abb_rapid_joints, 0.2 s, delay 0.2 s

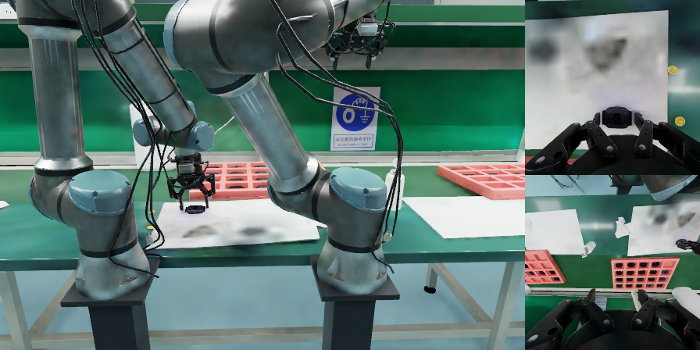R joints 45 -127 110 -94 -71 -41, 368 -322 435, 48 -2 -88, 1 100 -2, 87. L joints 53 -85 140 -147 -93 -39, 370 133 20, 0 -7 -100, -4 100 -7, 73. Camera -734 -36 503, 95 -3 -33, -4 -100 0
T_ROB_R: MoveAbsJ [44.6,-127.3,109.9,-94.3,-71.2,-41.1], vmax, fine, tool0;
T_ROB_R: g_MoveTo 87.4;
T_ROB_L: MoveAbsJ [53.4,-85.4,139.8,-146.8,-93.0,-38.9], vmax, fine, tool0;
T_ROB_L: g_MoveTo 72.7;

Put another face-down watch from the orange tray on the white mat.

T_ROB_L: MoveAbsJ [54.6,-88.9,132.6,-135.0,-91.8,-37.8], vmax, fine, tool0;
T_ROB_L: g_MoveTo 72.0;
